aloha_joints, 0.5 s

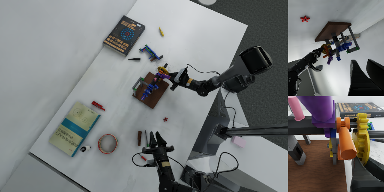R joints 49 111 -36 62 -57 -17, 368 -130 67, 91 -8 -40, -8 -100 1, 12. L joints 24 71 -28 -78 58 -39, 280 214 178, 60 -65 -47, 80 48 36, 22. Camera 321 237 876, 13 -22 -97, -87 -49 0
[0.419, 1.238, -0.488, -1.369, 1.015, -0.677, 0.24, 0.848, 1.936, -0.623, 1.075, -0.995, -0.302, 0.13]

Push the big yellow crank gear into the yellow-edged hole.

[0.419, 1.238, -0.488, -1.369, 1.015, -0.677, 0.24, 0.852, 1.932, -0.625, 1.087, -0.993, -0.308, 0.29]
